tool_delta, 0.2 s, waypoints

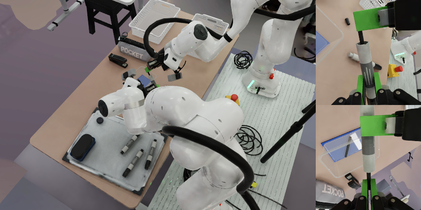R -44 972 807, -62 78 9, -64 -44 -63, 6. L -11 1020 728, 58 51 64, 68 -73 -3, 19. Camera 1151, 0 85 53, 100 0 0

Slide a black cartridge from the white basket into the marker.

R510499499500499500522 L500500500500500500481
